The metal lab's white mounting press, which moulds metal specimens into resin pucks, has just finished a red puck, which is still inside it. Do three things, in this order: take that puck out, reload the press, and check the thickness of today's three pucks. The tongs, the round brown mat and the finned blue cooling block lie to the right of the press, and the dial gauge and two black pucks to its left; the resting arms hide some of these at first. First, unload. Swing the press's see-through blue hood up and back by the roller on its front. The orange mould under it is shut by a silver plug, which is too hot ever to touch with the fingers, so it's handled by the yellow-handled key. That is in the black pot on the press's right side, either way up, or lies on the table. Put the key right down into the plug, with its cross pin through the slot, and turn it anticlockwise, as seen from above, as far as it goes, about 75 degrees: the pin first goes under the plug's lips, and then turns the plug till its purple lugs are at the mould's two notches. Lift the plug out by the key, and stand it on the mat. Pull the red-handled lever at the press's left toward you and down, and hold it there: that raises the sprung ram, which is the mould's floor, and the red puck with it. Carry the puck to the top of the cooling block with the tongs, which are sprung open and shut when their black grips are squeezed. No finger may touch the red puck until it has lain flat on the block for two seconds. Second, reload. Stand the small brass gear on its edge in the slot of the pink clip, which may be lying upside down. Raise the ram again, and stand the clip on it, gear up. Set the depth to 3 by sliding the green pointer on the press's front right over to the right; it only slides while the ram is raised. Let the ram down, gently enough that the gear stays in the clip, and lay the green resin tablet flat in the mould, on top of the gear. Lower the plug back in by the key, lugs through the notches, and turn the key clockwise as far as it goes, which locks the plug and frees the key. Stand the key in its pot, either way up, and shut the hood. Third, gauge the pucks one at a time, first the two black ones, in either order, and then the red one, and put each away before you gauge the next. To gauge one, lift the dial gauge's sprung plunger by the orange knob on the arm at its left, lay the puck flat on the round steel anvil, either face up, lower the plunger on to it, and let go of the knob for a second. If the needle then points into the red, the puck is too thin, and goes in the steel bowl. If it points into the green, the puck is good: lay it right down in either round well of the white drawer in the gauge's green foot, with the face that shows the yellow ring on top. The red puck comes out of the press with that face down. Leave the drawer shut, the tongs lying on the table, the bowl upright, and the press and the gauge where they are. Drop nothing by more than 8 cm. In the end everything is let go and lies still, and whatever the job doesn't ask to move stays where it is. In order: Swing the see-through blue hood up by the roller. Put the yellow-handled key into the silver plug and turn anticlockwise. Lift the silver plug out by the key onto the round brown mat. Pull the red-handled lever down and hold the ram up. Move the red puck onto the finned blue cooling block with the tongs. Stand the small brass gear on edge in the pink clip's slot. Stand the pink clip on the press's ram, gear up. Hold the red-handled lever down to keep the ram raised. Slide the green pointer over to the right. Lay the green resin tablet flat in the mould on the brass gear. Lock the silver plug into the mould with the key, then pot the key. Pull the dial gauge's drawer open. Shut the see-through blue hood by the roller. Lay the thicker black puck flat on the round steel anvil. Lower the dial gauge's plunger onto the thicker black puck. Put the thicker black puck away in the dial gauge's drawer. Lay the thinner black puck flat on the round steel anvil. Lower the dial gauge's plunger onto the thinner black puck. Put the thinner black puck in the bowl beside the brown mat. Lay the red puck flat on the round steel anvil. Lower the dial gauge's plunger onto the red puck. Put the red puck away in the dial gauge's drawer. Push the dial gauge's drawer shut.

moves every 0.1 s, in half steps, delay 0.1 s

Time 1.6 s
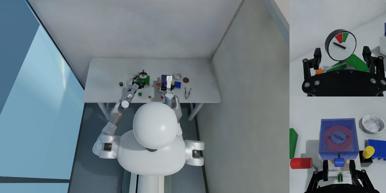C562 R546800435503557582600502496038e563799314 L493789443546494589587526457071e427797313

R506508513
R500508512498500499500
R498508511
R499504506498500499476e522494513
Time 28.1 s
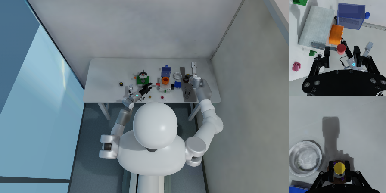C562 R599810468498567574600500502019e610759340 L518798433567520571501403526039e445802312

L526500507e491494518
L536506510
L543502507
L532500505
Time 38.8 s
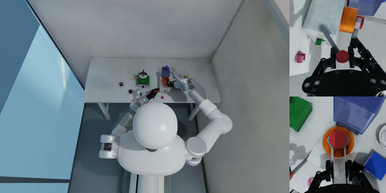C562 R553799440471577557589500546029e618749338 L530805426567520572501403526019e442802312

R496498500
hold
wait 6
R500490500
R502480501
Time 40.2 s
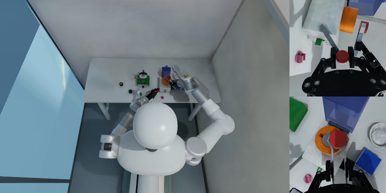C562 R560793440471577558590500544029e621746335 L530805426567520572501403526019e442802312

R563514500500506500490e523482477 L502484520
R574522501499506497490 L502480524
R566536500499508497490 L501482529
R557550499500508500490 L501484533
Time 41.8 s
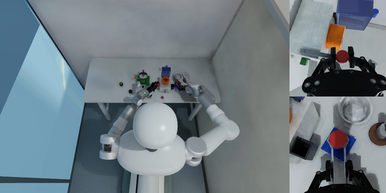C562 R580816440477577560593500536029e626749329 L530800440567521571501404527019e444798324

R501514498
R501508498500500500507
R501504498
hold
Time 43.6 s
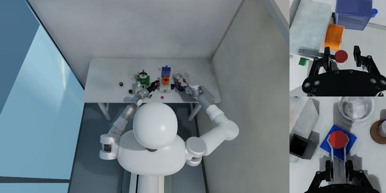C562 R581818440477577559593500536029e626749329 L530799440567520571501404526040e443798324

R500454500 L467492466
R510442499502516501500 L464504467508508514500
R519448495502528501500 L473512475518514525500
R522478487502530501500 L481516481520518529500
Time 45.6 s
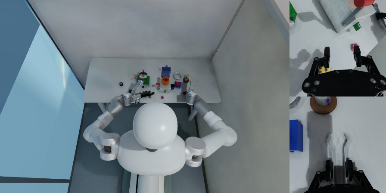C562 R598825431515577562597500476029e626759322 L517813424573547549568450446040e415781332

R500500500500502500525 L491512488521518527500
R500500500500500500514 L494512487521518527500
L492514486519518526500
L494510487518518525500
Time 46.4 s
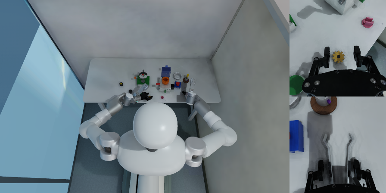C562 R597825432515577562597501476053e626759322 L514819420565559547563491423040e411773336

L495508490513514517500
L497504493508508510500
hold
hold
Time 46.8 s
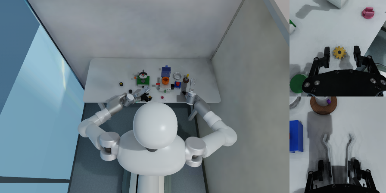C562 R597825432515577562597500476053e626759322 L513820419564562547559500419040e410772337

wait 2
R499480497 L505522508
R499460497 L510546515
R471458487503486502500 L509536508497500501473
R447472472506474501500 L505514499497502501473
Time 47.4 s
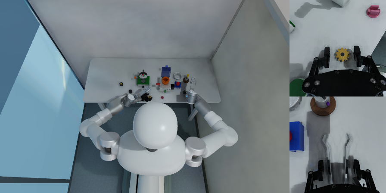C562 R596820430513576563598501479053e628757321 L514825421563562547560500420031e412773338

R454488472504478500500 L503500499498502499482
R451496468502478501478 L500500500500500500490
R443494463503472502478 L500500500500500500490
R451496468503478502487 L500500500500500500491
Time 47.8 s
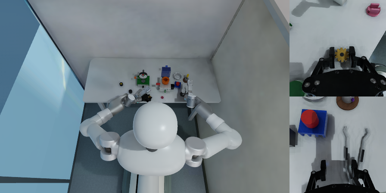C562 R585817424501574567600501498034e631755316 L514825421564562547559500419024e412773338

R452498467504478500500
R441496462504472500500
R452498467502478501500
R452496467503478502500
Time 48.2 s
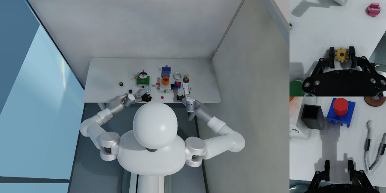C562 R576817417490572568599501514032e633753312 L514825421564562547559500419024e412773338

R442494460505472503500
R452498467503478502500
R453498469502480501500e503504488
R448494466503476502500
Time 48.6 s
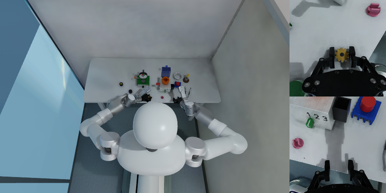C562 R566816410478570568595501530032e634752310 L514825421564562547559500419024e412773338

R451494468503478502500
R475498483502490501500
R477498484502490501500
R475496483502488501500
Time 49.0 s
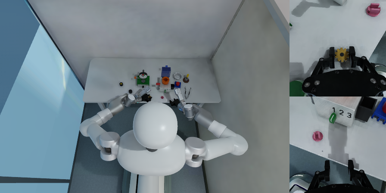C562 R559815406470569566591500541032e635752308 L514825421564562547559500419024e412773338

R474498482502488501500
R478498487502490501500
R481498489501492503500
R485498491502494501500
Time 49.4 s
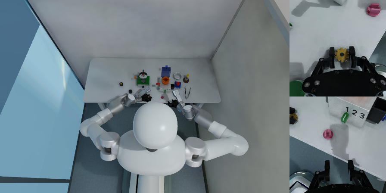C562 R555815403465568565588500547032e635752308 L514825421564562547559500419024e412773338

R485498491502494501500
R483498490499494502500
R486498489500494500500
R488498493
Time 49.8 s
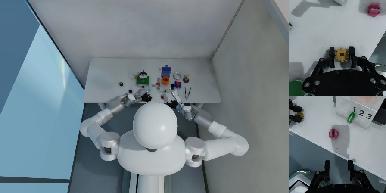C562 R553814402463568564586500550032e635752308 L514825421564562547559500419024e412773338

R493498496
R496498500
R496498500
R496498500
R496498500
R496498500
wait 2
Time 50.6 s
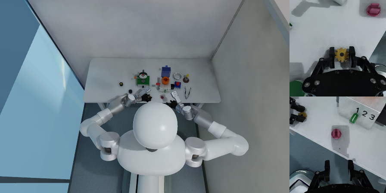C562 R552814401462567564586500551032e635752308 L514825421564562547559500419024e412773338

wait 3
L503486499
L503470499
L532468501502510508490
L558478500505520519490
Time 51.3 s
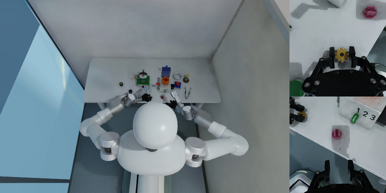C562 R552814401462567564586500551032e635752308 L516822420562564545557502418024e413772340

L558484497502518515490
L528490500529540525490
L505498503558566540490
L493500503566572545490
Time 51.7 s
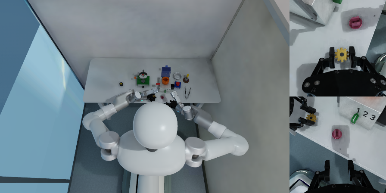C562 R552814401462567564586500551032e635752308 L524821419562567540526531408023e417765348

L493500503566572545490
L495500501565572546490
L495500501565572546490
L495500504566572545490e504458516
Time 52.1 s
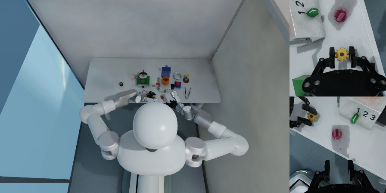C562 R552814401462567564586500551032e635752308 L524821419562567540463571439023e417753354

L496500502566572545490e505464515
L497500501565570544490
L499496502565570544490
L499498502565572544490
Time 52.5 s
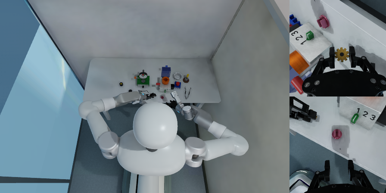C562 R552814401462567564586500551032e635752308 L523821420561568541424564508023e418744357

L502498501565574544490
L499498502565572544490
L499496502565572544490
L528498496538550534490
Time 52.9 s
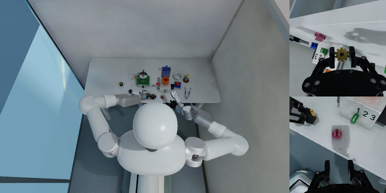C562 R552814401462567564586500551032e635752308 L523821420562568541433518572023e423736360

L551498493510526522490e554486523
L555494498502518515490e553494520
L532494501500510507490
L528494500501508505490
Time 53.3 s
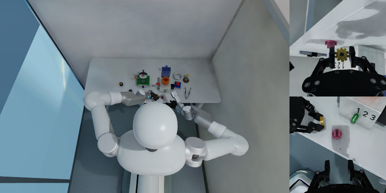C562 R552814401462567564586500551032e635752308 L531821418558573535443507582023e431732364

L525498501502508508490
L529496499502510508490
L523496500500508507490
L518496501501506505490
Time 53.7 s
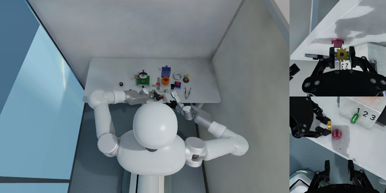C562 R552814401462567564586500551032e635752308 L536821418556577532447503585023e437731366

L516496500501506505490
L516498500501506505490
L515498502501504503490
L512498500500504504490
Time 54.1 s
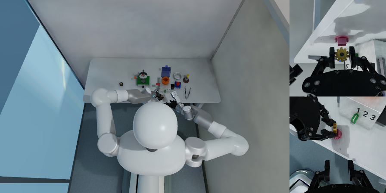C562 R552814401462567564586500551032e635752308 L539821418555578530450501587023e441730367

L506498501
L503498502
hold
hold
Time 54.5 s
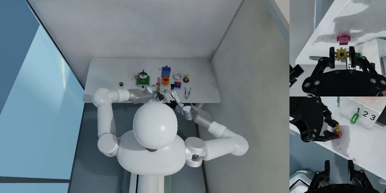C562 R552814401462567564586500551032e635752308 L540821418554579530451500587023e442730367

hold
L496504502
L493508503
L495508504
L496510502
L499512502
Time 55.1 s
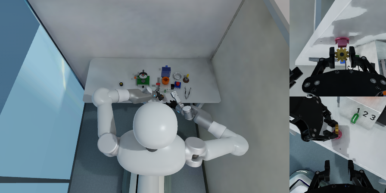C562 R552814401462567564586500551032e635752308 L539822419554579530451500587023e442731367

L501512498
L501512498
L500514500
L498512499
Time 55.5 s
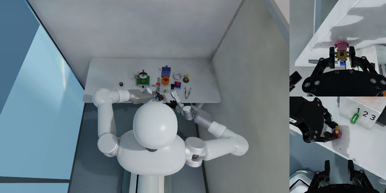C562 R552814401462567564586500551032e635752308 L539825419554579530451500587023e443732367

L498506499500500500514
L500502500500500500514
L500502500500500500510
hold
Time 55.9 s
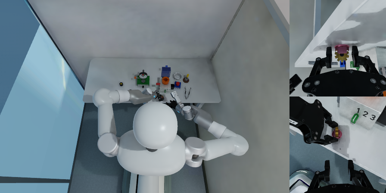C562 R552814401462567564586500551032e635752308 L539825419554579530451500587035e443732367

hold
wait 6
L490474494
L477448488
R486506524495502497500 L467444504503494490505
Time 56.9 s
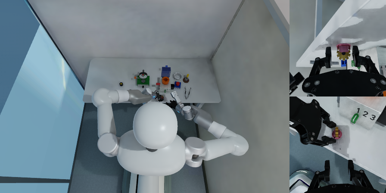C562 R552814401462567564586500551032e634753310 L537821417554579529452501588035e439731366

R468512549489502496500 L464456513507488481505
R466506557493502496500 L463472511506486483500
R472506558492504493500 L465478512503486483500
R467510559490504494500 L466478514503486479500
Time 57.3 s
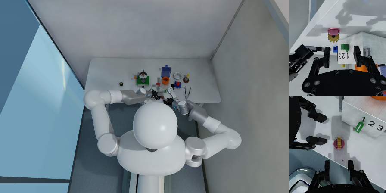C562 R545818410466574558587501550032e628758320 L531814419561570537445505583040e428729363

R468506558491504495500 L466482514504486481500
R488502532 L458480515505484480500
R499498513 L456472518507482474500
R504500505 L448474520506480471500
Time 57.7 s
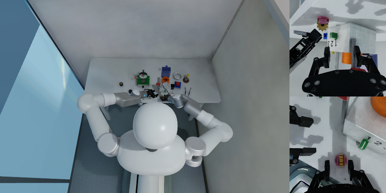C562 R541818417468577555587501549032e621760329 L523809423567557546437511577040e418732358

R503498502 L448476520506480471500
R505498503 L447476517506480471500
R505498503 L450474517506480471500
R503500502 L454478514504482474500
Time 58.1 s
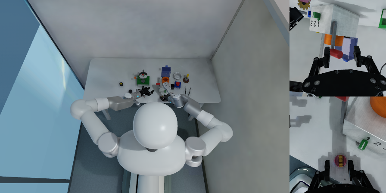C562 R541818417468577555587501549032e621760329 L513803427570539559430522568040e408737351

L462482512503486479500
L470484510504490481500
L484490504502494489500
L485494505500494493500
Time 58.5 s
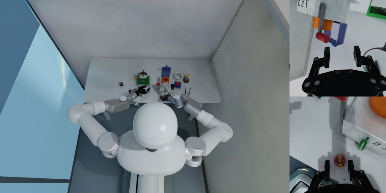C562 R541818417469577555587501549032e621760329 L507801429570529565428529563040e404740347

L486488508502494489500
L485490505502494489500
L484492507500494493500
L487490506501494494500
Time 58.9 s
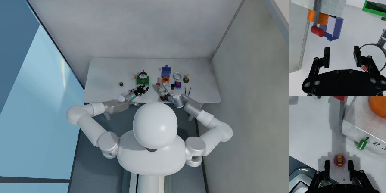C562 R541818417469577556587500549032e621760329 L504799431569524569428533561040e403741345

L488488504502494492500e493514489
L488492504502496492500e491514488
L491496504501496494500
L496498502468488464500
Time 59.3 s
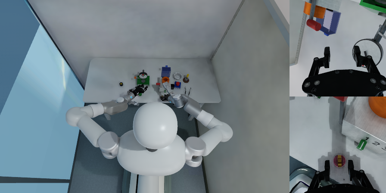C562 R541818417469577556587500549032e621760329 L502797431568520571428536559040e401744343

L499498502435480433500
L500496500429480424500
L499496497430480423500
L498496499430478423500
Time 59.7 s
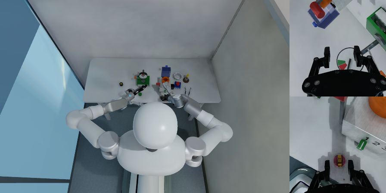C562 R541818417469577556587500549032e621760329 L502797432568520571457589515040e400749341

L497498501429478424500
L500496500429478424500
L499496502431478425500
L500498500432478424500e500538477
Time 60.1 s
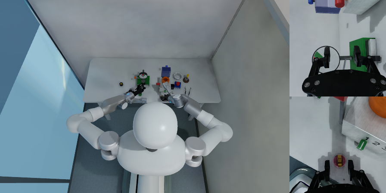C562 R541818417469577556587500549032e621760329 L502797432567520571515590460040e399755337

L497498501430478423500e500540477
L499502497427480423500
L501500498429480424500
L503498499430480423500
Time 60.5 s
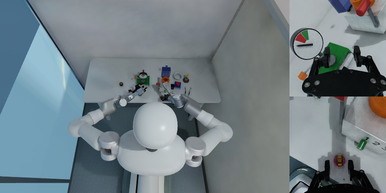C562 R541818417469577556587500549032e621760329 L501797432567520572564534431040e400762333

L503498499430480423500
L501498498429480424500
L501496498431480425500
L504494498432480424500
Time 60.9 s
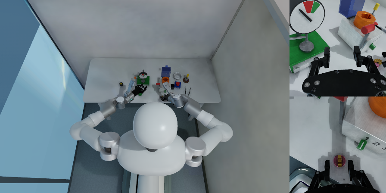C562 R541818417469577556587500549032e621760329 L501798432566521572572457446040e401768329

L507494497430480423500e515544474
L504494498430480423500e518546474
L501494498430478423500
L501496498430478423500
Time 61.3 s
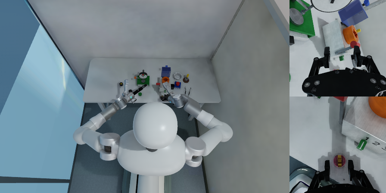C562 R541818417469577556587500549032e621760329 L501798432567521571534406495040e404775325

L503496499430478423500
L500496500460488457500e526540476
L499494502494496491500e516524484
L499494502
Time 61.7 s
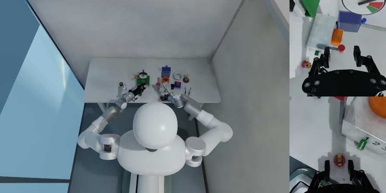C562 R541818417469577556587500549032e621760329 L502798432567521571502404527040e408781321

L500494500
L499494502
L499494502
L499496502
L500496500
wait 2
